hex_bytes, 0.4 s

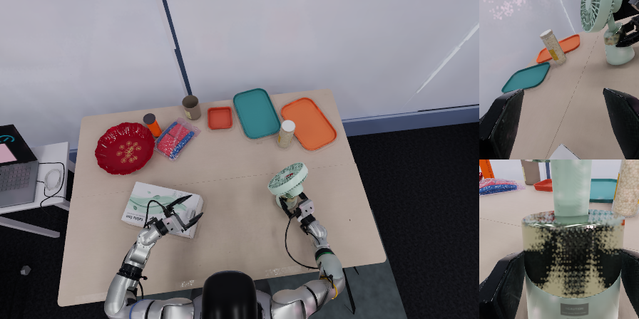R 171 1010 304, -53 7 85, 85 2 53, 68. L -158 873 227, 80 9 60, 50 46 -73, 64. Camera 1076, -1 91 41, 100 1 0

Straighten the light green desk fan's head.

8A35CA9187977D980CAC77FA7FE82C80080080032B
